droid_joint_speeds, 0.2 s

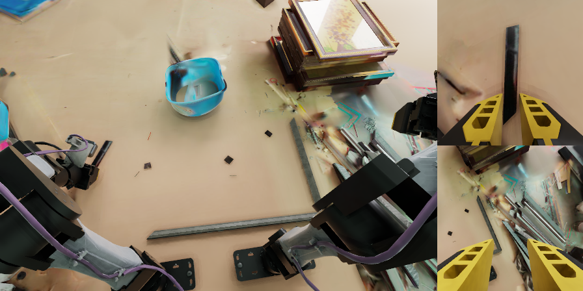R joints -65 93 104 -80 -17 -37, 189 -444 283, 41 -18 -89, -42 -91 -1, 45. L joints 40 107 55 -19 22 61, 324 345 17, 48 -9 -87, -38 -92 -12, 21. Camera -18 -7 687, 48 -7 -87, -15 -99 0

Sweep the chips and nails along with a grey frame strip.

[0.00, 0.00, 0.00, 0.00, 0.00, 0.00, 0.52, 0.00, -0.01, -0.02, 0.02, -0.02, -0.03, 1.00]
